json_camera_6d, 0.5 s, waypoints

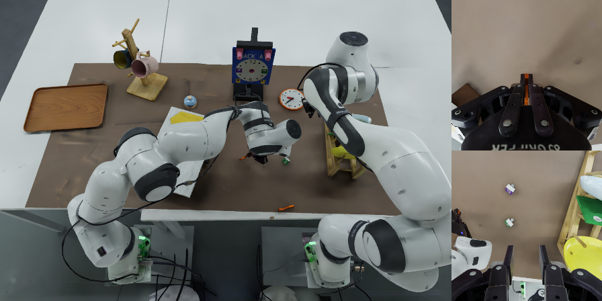R 322 -132 1012, 0 44 90, 99 -9 5, 30. L 108 17 1231, -34 26 90, 49 87 -6, 7. Camera 1145, 0 -44 -90
{"right": {"position": [0.322, -0.132, 1.012], "rotation": [-0.106, -0.892, 0.439, 0.994, -0.095, 0.047], "gripper": 0.030}, "left": {"position": [0.108, 0.017, 1.231], "rotation": [0.805, -0.418, 0.422, 0.486, 0.872, -0.063], "gripper": 0.007}}

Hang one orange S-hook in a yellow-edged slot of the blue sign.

{"right": {"position": [0.322, -0.132, 1.012], "rotation": [-0.106, -0.893, 0.438, 0.994, -0.095, 0.047], "gripper": 0.030}, "left": {"position": [0.128, -0.024, 1.241], "rotation": [0.856, -0.089, 0.510, 0.034, 0.993, 0.117], "gripper": 0.000}}
